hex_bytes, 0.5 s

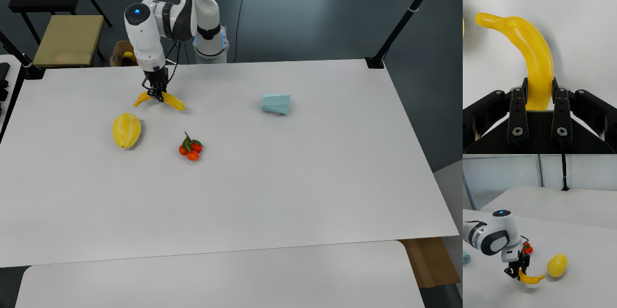R -252 796 631, -3 100 -2, 26 3 97, 34. Camera 856, 2 90 43, 100 -2 0

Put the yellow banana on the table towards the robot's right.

64070487C7FB7FD978FFF
